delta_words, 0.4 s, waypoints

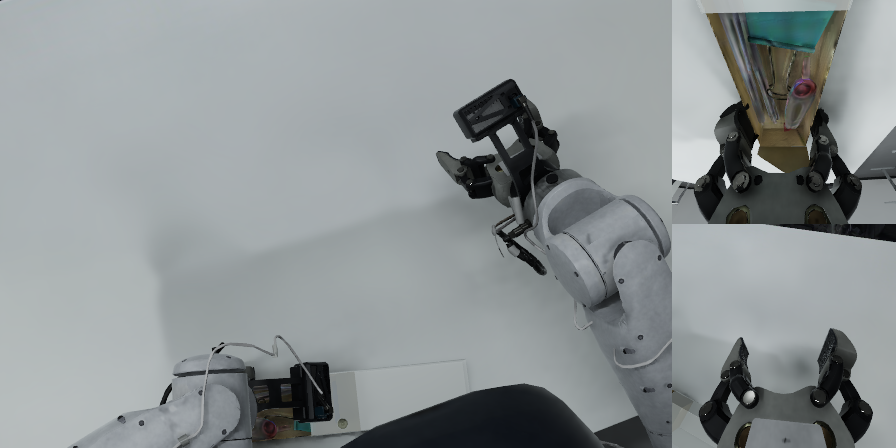R 164 1090 334, -42 60 68, 85 -2 53, 102. L -125 1240 17, 0 100 0, 10 0 -100, 77. Camera 1259, 0 98 20, 100 0 0

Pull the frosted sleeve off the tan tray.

R left 7 down 24 near 17 tipnear 3 ccw 22 tipright 6 close 1 L right 13 up 8 away 43 ccw 3 close 11
